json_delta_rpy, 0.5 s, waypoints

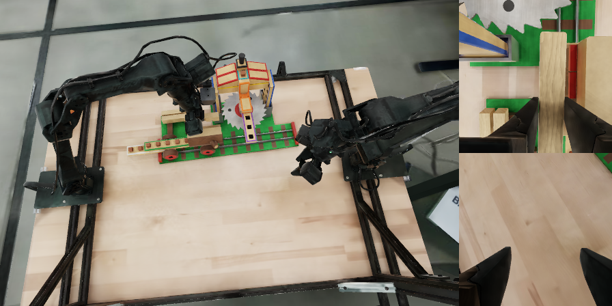R -45 -210 187, -10 52 -85, 80 -46 -38, 51. L 155 51 150, 1 -26 -96, -100 -2 0, 18. Camera -261 -15 890, 36 -2 -93, -9 -100 -2

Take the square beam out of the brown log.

{"right": {"position": {"x": 0.0, "y": 0.0, "z": -0.2}, "rotation": {"roll": -0.1, "pitch": 0.0, "yaw": 0.0}, "grip": 0.65}, "left": {"position": {"x": 5.1, "y": 9.9, "z": -0.9}, "rotation": {"roll": 0.1, "pitch": 0.0, "yaw": -0.2}, "grip": 0.15}}
